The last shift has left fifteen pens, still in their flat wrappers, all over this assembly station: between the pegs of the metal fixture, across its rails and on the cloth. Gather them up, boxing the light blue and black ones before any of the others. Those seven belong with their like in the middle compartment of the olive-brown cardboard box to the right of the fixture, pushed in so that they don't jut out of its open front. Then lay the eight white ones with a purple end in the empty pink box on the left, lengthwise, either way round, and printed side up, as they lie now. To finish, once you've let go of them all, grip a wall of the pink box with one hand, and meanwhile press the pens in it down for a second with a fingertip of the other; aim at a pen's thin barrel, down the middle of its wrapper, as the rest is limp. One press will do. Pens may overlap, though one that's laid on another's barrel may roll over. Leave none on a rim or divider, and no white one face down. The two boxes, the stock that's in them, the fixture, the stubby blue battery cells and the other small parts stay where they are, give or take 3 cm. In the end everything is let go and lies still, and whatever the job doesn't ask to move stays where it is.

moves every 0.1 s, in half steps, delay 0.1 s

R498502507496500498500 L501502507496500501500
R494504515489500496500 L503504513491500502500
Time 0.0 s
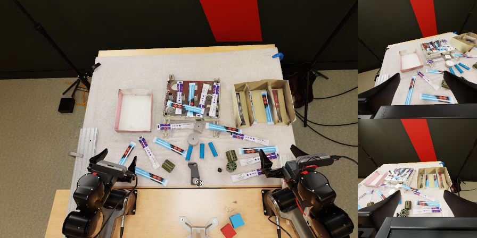C567 R568675295480544587598513517100 L439679295520548585597504476100

R491510527479506493500 L503512526478500505494
R489512534473510491500 L503516536469502506494
R496518534474524493486 L500526538463506508481
R504526528474536493486 L498534537461510508484
R509532518478546495481 L495546532456512509472
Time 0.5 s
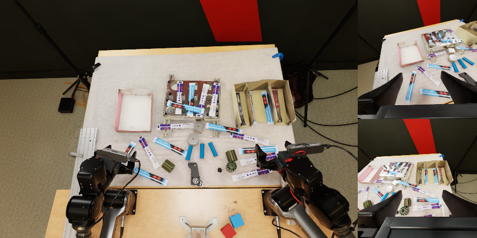C567 R565680300488560579599510508087 L438685300516567572597503475080

R513534513479550496487 L490552526455512510479
R514534512480550498482 L487556523455514510471
R513534513479550499488 L487556523455514510481
R510534513480550500482 L487556523456514512481
R509534511480550503488 L486556524454512513489
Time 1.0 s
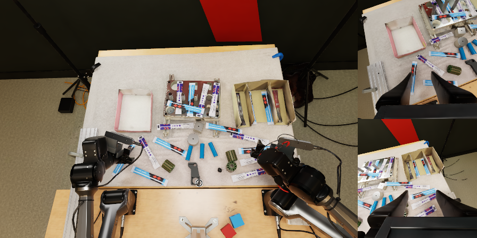C567 R567689302515574566595507471055 L435700305514590541594501466035

R509534511481550505482 L481556525455512517493
R509534511481548505488 L480558526455512517500
R509536511481548508485 L481558525456512519500
R507536509480548510491 L481558525456512519500
R506538508481548512493 L485556522458512518500
